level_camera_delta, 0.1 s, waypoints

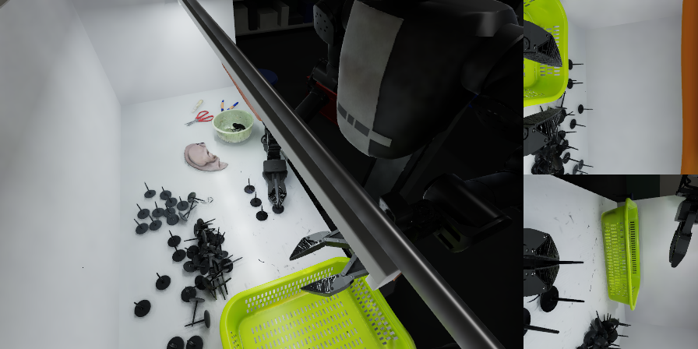R 54 673 483, 6 21 -98, -100 0 -6, 4. L 72 493 193, -92 27 -27, -28 1 96, 56. Camera 700, 0 74 68, 100 0 0

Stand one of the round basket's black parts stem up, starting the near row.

R502506498501500501496 L500500501500500500499
